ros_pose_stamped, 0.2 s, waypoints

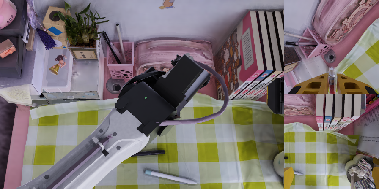R 274 -270 305, 44 3 -90, 1 -100 -3, 94. L 345 4 202, 64 5 -77, -58 -63 -52, 8. Camera 61 31 813, 39 -1 -92, -2 -100 0
right_pose: {position: {x: 0.2740, y: -0.2696, z: 0.3050}, orientation: {x: -0.974, y: -0.002, z: -0.226, w: 0.016}}
right_gripper: {position: 0.0940}
left_pose: {position: {x: 0.3448, y: 0.0040, z: 0.2017}, orientation: {x: -0.853, y: 0.397, z: -0.296, w: 0.167}}
left_gripper: {position: 0.0079}

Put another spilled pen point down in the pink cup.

right_pose: {position: {x: 0.2740, y: -0.2695, z: 0.3052}, orientation: {x: -0.974, y: -0.002, z: -0.226, w: 0.016}}
left_pose: {position: {x: 0.3626, y: 0.0172, z: 0.2244}, orientation: {x: -0.863, y: 0.299, z: -0.367, w: 0.177}}
left_gripper: {position: 0.0000}
